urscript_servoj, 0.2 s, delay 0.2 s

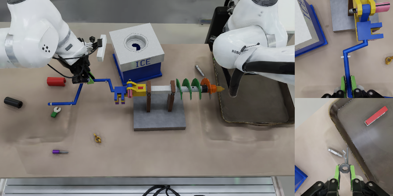R joints -3 1 14 -124 -4 139 48, 587 -290 138, 23 2 -97, -52 -84 -14, 21. L joints -25 -7 3 -129 -18 127 77, 473 174 160, 1 -27 -96, -100 -3 0, 10. Camera -13 -7 858, 51 -2 -86, -1 -100 2
servoj([-0.0463, 0.0197, 0.2520, -2.1662, -0.0664, 2.4284, 0.8452]) # right
rq_move(192) # right
servoj([-0.4359, -0.1228, 0.0595, -2.2464, -0.3096, 2.2186, 1.3523]) # left
rq_move(227) # left

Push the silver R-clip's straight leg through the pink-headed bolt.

servoj([0.0044, -0.0675, 0.2887, -2.2190, -0.1579, 2.5569, 0.5240]) # right
rq_move(255) # right
rq_move(255) # left
